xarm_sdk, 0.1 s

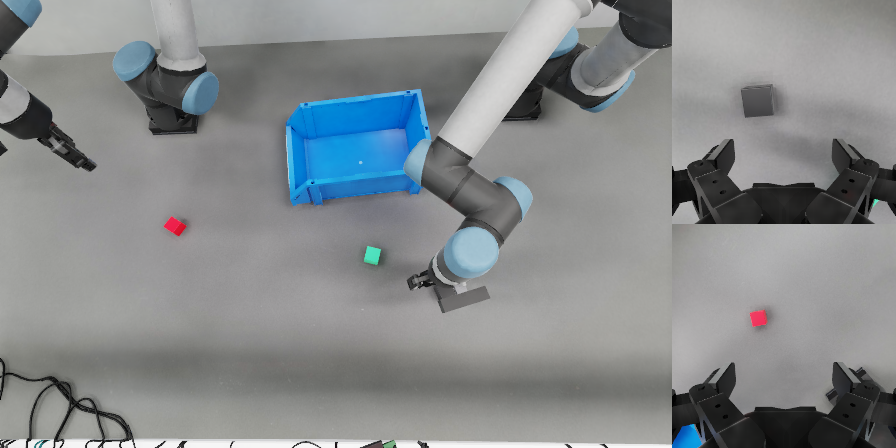R 331 -521 341, 2 1 -100, -67 -74 -2, 85. L 560 227 111, -1 1 -100, 28 -96 -1, 85. Camera 698 39 961, -31 -5 -95, 1 100 -6
right.set_servo_cartesian([330.8, -521.3, 341.2, -178.6, -0.4, -42.3])
right.set_gripper_position(849)
left.set_servo_cartesian([559.8, 226.8, 111.2, -179.5, 0.6, 16.2])
left.set_gripper_position(846)

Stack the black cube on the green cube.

right.set_servo_cartesian([330.8, -521.2, 341.1, -178.6, -0.4, -42.3])
left.set_servo_cartesian([580.0, 259.4, 121.1, -180.1, 0.3, 21.5])
left.set_gripper_position(850)
